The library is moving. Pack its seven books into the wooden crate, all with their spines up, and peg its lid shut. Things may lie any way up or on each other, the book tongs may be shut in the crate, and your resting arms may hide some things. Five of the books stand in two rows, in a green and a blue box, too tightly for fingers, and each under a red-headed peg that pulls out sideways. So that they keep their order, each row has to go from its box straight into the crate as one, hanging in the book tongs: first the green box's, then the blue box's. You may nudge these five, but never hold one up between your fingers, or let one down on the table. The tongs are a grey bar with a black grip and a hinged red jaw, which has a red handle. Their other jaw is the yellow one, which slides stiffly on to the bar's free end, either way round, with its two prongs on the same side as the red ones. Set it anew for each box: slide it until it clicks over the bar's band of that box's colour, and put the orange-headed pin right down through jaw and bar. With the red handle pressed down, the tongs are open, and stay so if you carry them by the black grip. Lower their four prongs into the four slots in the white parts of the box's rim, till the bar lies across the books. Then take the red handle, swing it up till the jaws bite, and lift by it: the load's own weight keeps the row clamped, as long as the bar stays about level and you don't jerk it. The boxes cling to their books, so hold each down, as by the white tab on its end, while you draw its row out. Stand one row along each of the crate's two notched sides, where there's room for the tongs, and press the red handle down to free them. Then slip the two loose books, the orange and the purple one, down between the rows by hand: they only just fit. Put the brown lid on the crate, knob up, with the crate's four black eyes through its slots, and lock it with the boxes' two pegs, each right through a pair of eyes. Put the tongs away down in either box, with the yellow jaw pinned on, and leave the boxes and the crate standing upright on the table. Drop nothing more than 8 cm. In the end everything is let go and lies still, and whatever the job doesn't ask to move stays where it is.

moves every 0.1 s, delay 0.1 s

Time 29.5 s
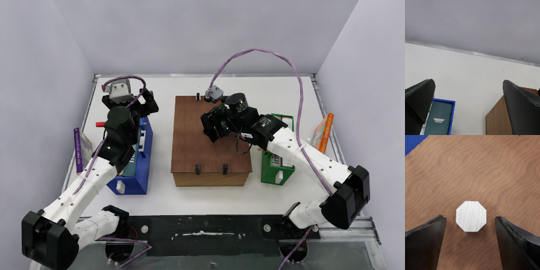C559 R506680369443558558571500570059 L448655387494499600597478506086

R497506502
R499504500
R500503500
R500504500
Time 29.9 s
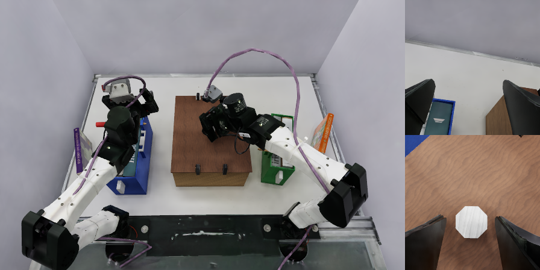C559 R505681370442557558571500571059 L448655387494499600597478506086

R500504500
R500504500499501500494
R500504500499501500494
R501505500499501500495
R501505499
R501505499
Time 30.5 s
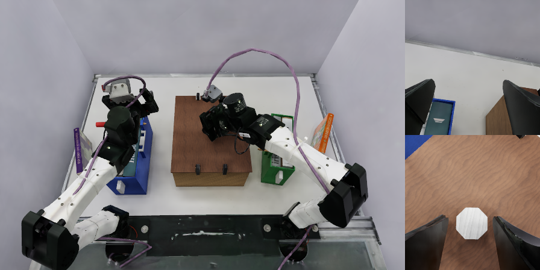C559 R504680370442557558571500571054 L448655387494499600597478506086

R501506499
R502506499498501499494
R502505499499501499494
R502504499
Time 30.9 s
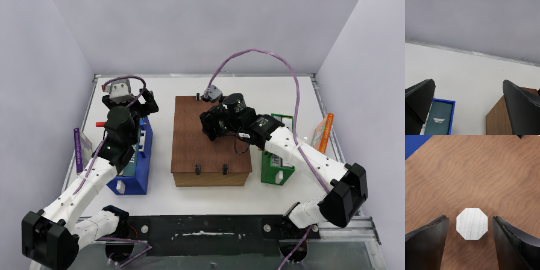C559 R504681370442557558571500570049 L448655387494499600597478506086

R501503499
hold
hold
R500498500500500500460
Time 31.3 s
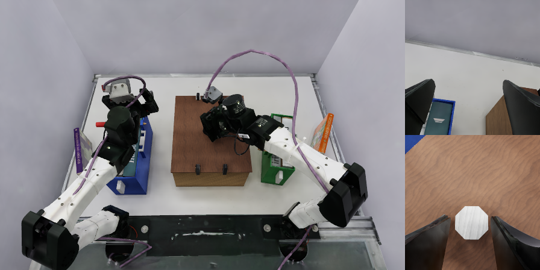C559 R505682369443558558572500570049 L448655387494499600597478506086

R500498500500500500460
R500498500500500500463
R500498500500500500469
R500498500500500500469
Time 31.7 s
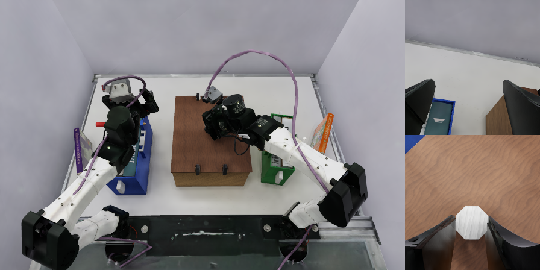C559 R505682369443558558572500570032 L448655387494499600597478506086

R500498500500500500469
hold
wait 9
R499493501501500501490
R499488502
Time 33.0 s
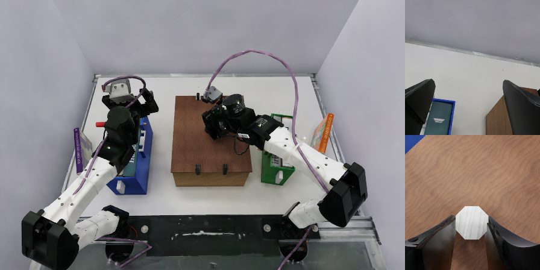C559 R505682369443558558572500570032 L448655387494499600597478506086

R499483502
R498479503502500502490
R498476503503500503490
R497473504504500504490
